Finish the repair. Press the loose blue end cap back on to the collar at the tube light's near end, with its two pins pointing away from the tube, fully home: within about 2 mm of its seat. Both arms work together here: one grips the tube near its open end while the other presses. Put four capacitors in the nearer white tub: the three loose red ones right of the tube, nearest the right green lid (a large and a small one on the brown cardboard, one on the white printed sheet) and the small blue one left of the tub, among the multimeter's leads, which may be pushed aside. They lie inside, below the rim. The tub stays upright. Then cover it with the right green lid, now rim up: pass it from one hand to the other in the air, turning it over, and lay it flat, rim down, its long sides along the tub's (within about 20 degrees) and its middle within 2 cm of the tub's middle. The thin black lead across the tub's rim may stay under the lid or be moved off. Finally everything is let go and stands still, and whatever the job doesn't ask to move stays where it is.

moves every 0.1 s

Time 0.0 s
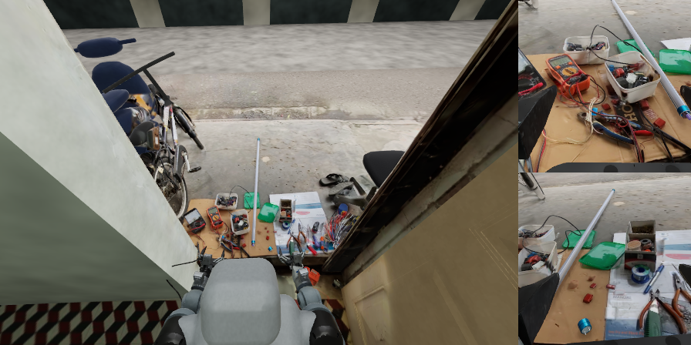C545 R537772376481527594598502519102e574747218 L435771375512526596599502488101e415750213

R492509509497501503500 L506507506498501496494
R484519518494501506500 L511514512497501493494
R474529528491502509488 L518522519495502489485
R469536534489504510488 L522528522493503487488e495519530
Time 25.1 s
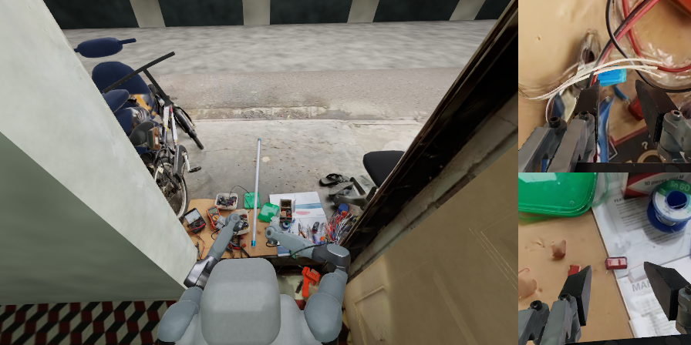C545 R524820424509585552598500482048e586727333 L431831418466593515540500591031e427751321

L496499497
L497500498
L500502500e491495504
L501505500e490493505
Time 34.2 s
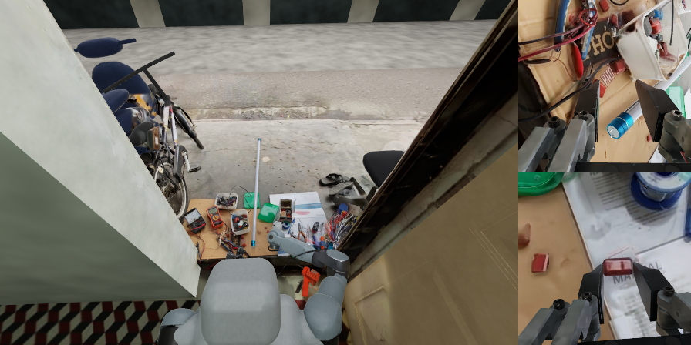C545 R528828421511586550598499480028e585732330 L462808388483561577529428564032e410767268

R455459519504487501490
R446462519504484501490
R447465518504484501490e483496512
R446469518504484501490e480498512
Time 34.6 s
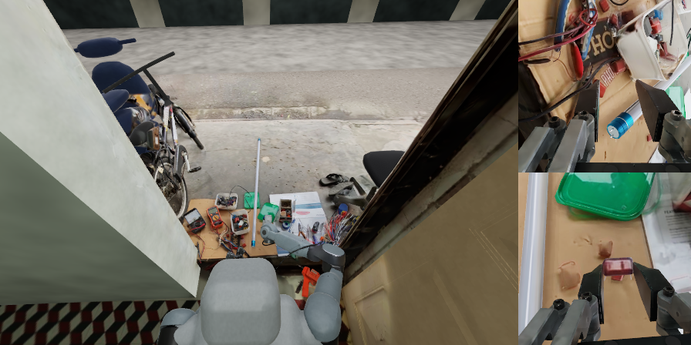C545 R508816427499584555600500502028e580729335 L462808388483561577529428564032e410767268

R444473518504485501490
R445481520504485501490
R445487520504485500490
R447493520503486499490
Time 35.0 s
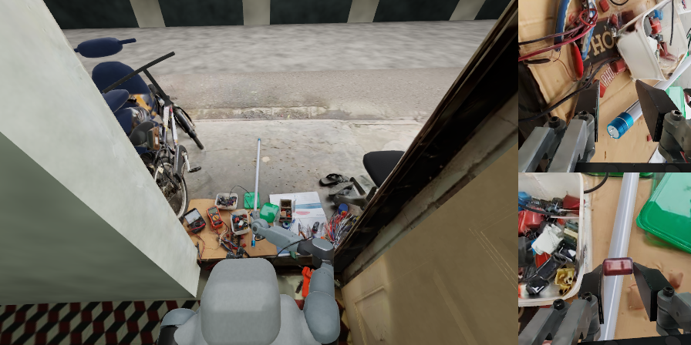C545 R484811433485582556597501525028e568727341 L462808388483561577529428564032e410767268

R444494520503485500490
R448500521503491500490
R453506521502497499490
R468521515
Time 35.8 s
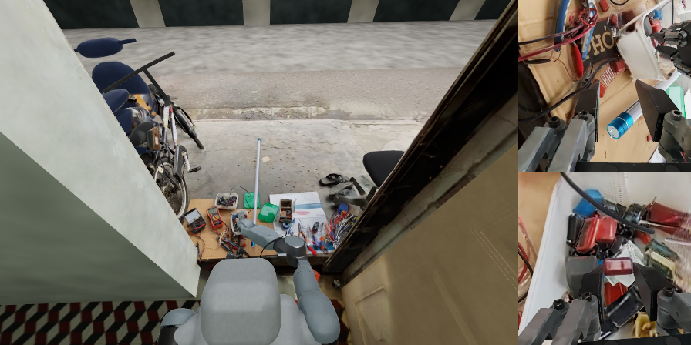C545 R460825441479581555593500536029e541729344 L462808388483561577529428564032e410767268

R501500504501500500508
R500495504501500500505
R500495504
R500495504
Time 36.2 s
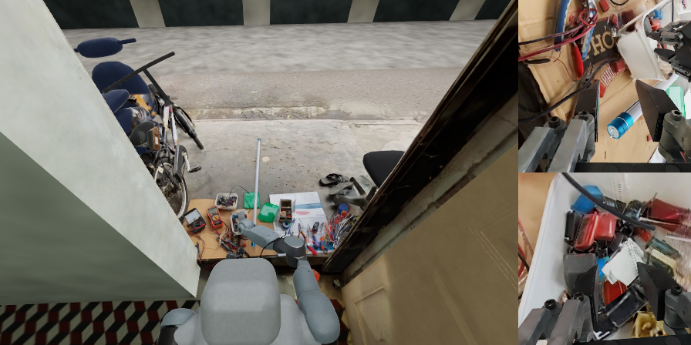C545 R460826440479581555593500536036e540730344 L462808388483561577529428564032e410767268

R500495504
R500495504
R500496504
R500497503
R500498502
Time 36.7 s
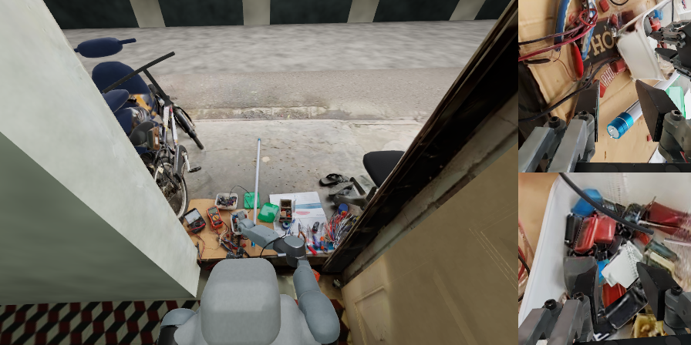C545 R460825441479580555593500536036e540729344 L462808388483561577529428564032e410767268

R500498502
R500498502
R500498502
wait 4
R500485500
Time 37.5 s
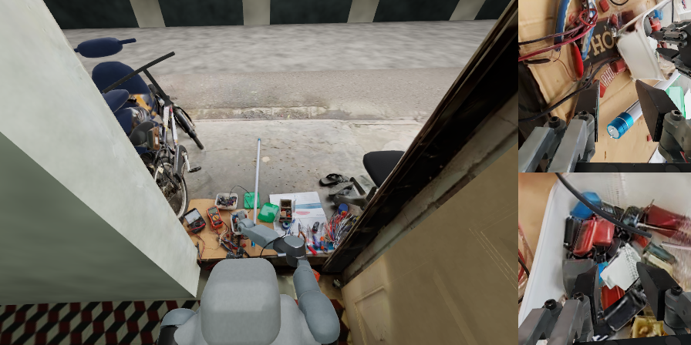C545 R461824441479580556593499536036e542728345 L462808388483561577529428564032e410767268

R500471500
R512460497499493500500
R524459490497486498500
R545476489497482497500
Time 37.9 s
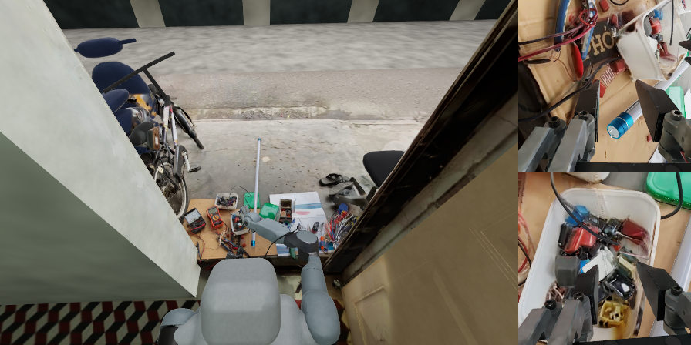C545 R470810440474582551588499548036e557721347 L462808388483561577529428564032e410767268

R548492484497478498500
R556509480497477497500e550464501
R556512483497478497500e540464500
R557516484498478497500
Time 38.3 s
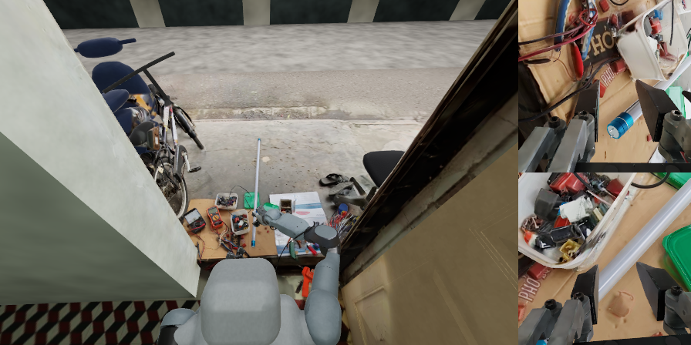C545 R490812433461585536567499574036e576708347 L462808388483561577529428564032e410767268

R558519485498479498500
R555519487499481499504
R549515490500484500500
R537512492500488500500
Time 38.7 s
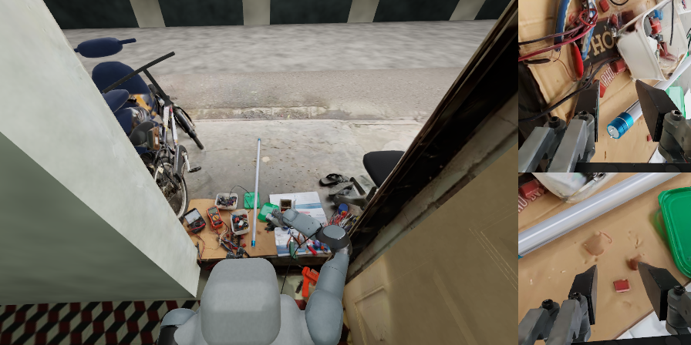C545 R510818427453585524544499590038e584704344 L462808388483561577529428564032e410767268

R527509495499492500500
R512505497499496500500
R506503499
R501502498
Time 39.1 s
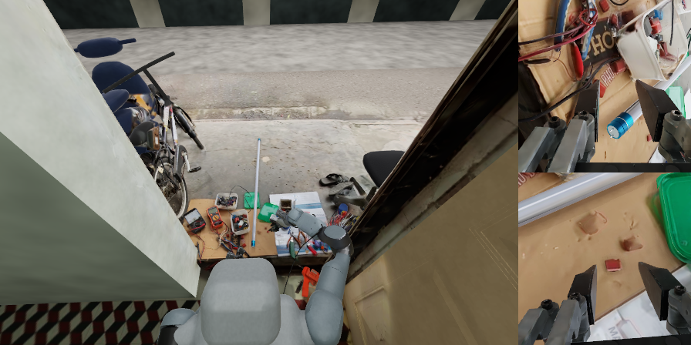C545 R515819426452585521540500592039e584704344 L462808388483561577529428564032e410767268

R500502497
R500502497
R500502498
R501502498
R501502498
R500502497
R500502497
R500502498
R501502498
R501502498
R500502498
R500502497
R499511498
R497519499
R494531498499500500495
R494536499499500500495
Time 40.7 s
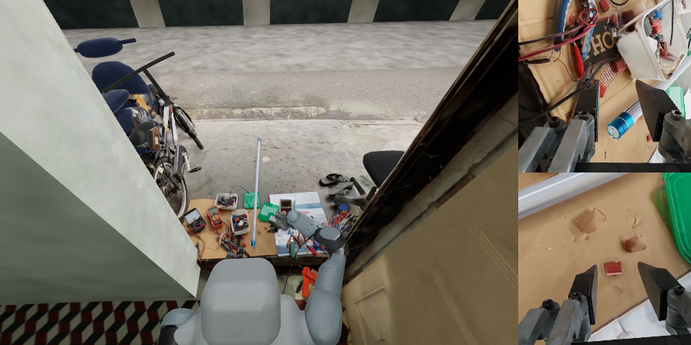C545 R512827427451585521539499592037e580709345 L462808388483561577529428564032e410767268

R497528498
R500517499
R501509500
R499507498
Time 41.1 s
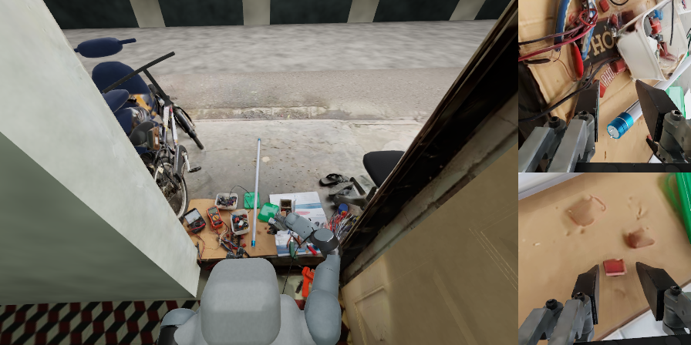C545 R512832428451585521540500592035e576713345 L462808388483561577529428564032e410767268

R499505497500500500474
R499503497500500500474
R499503496499500500482
R500503497499500500488
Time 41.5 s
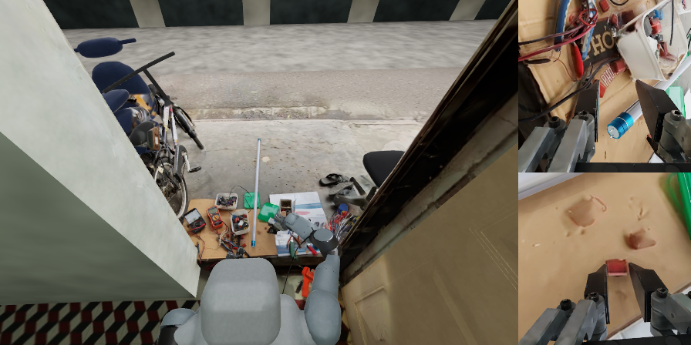C545 R512833428451585522540499592021e576714345 L462808388483561577529428564032e410767268

R500502497499500500488
R500502497499500500488
R499503497
R499503497
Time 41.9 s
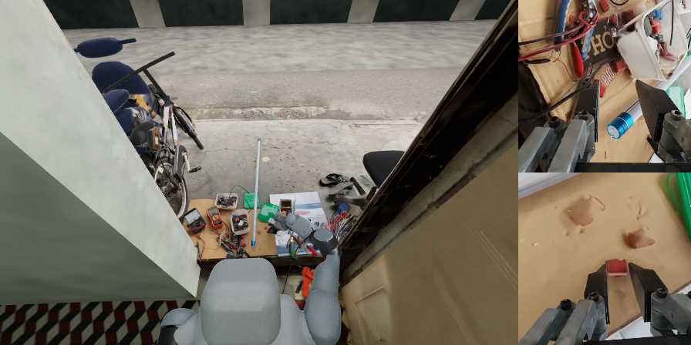C545 R512833428452585522540499592021e576714345 L462808388483561577529428564032e410767268

R499502497
R499502496
R499503496
R499503496
R500502496
R500502496
R499503497
R500503497
R500502497
R499502497
R499503497
R496490497
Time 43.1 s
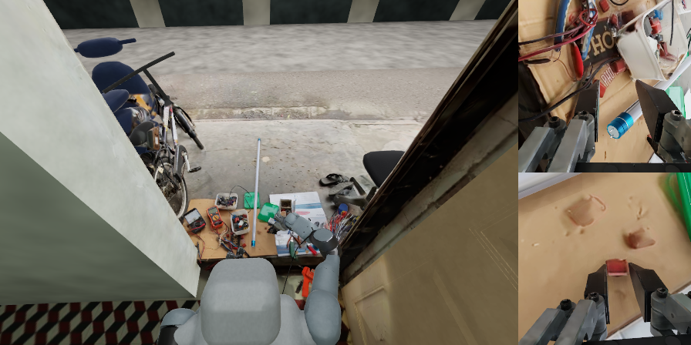C545 R512832428452585521540500592021e576713345 L462808388483561577529428564032e410767268

R493476498
R478463502501510500490
R465459504501519499490
R448461496500519502490
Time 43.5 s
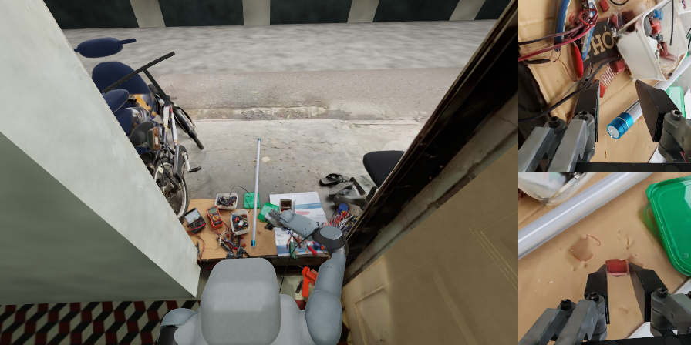C545 R504819431459586531558498582021e580707345 L462808388483561577529428564032e410767268

R445463498501519503490
R446476500501519503490
R440486499502519503490
R439496498502520504490
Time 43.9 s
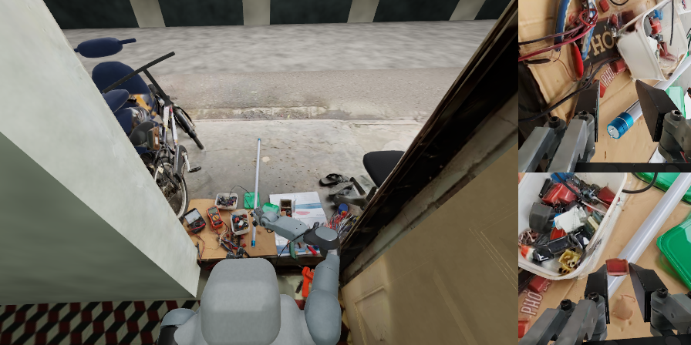C545 R483809434469583546580497560021e573712347 L462808388483561577529428564032e410767268

R440500500502519505490
R444508502502515504490e448521504
R447513503501511503490e444516503
R468527503500505501490
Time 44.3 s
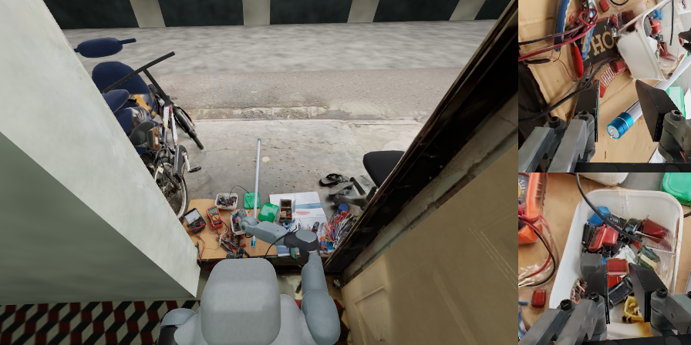C545 R460811436473579554590500544021e553721348 L462808388483561577529428564032e410767268

R485540501
R503538502
R503528499
R502514500500500499514
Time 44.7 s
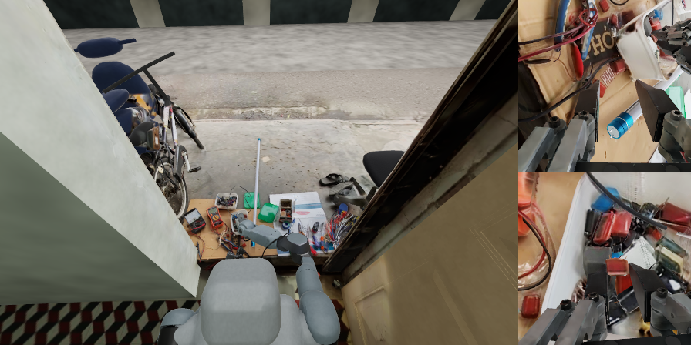C545 R459822437474580555590500543022e545726347 L462808388483561577529428564032e410767268

R500507498500500499508
R498503497500500500505
R499503497
R500503497
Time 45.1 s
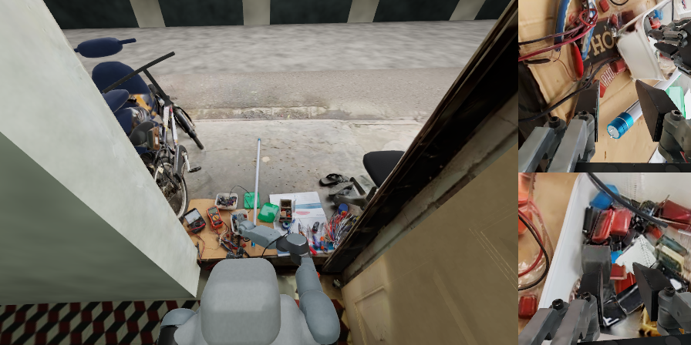C545 R458823437475580555591500543029e544726346 L462808388483561577529428564032e410767268

R500502497
R500502497
R500503498
R501503498
R501503498
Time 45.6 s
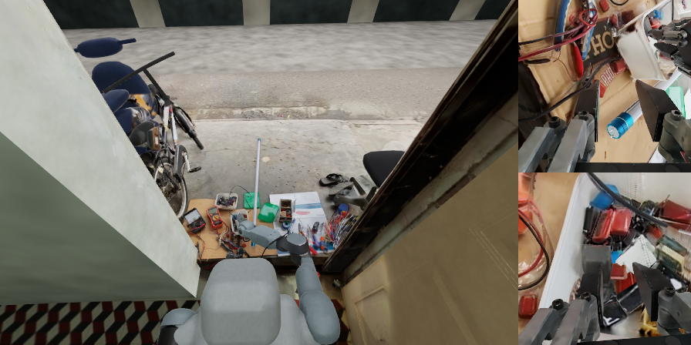C545 R458823437475580555591500543029e545726346 L462808388483561577529428564032e410767268

R500503498
R500503497
R500503497
R500503497
R500502498
R500502498
R500502498
R500502498
R500502498
R500502499
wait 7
R499492499
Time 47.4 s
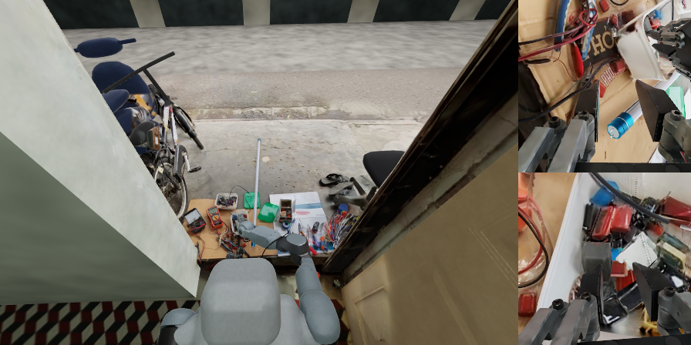C545 R458824436475580555590499543029e545726346 L462808388483561577529428564032e410767268

R500485499
R502474502499502501500
R504468504499504502500
R510469506496516508500
